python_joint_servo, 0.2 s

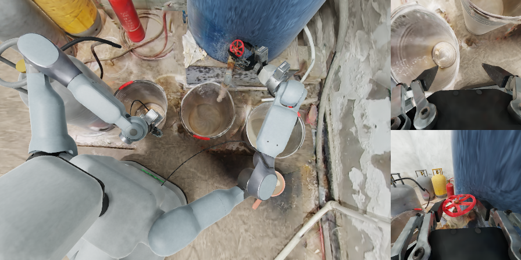R joints 7 56 -18 49 51 -13 -65, 726 -99 648, 36 92 -15, 93 -36 0, 69. L joints 136 58 -86 -134 -159 -1 -72, 298 107 370, 24 10 -96, -24 -96 -16, 101. Camera 225 -186 1325, 16 9 -98, 49 -87 0
right.servo_j([0.118, 0.971, -0.315, 0.863, 0.884, -0.227, -1.130])
right.gripper.move(0.069)
left.servo_j([2.368, 1.020, -1.509, -2.345, -2.781, -0.012, -1.251])
left.gripper.move(0.101)

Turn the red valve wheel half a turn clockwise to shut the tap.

right.servo_j([0.024, 0.901, -0.266, 1.072, 0.920, -0.291, -0.920])
right.gripper.move(0.063)
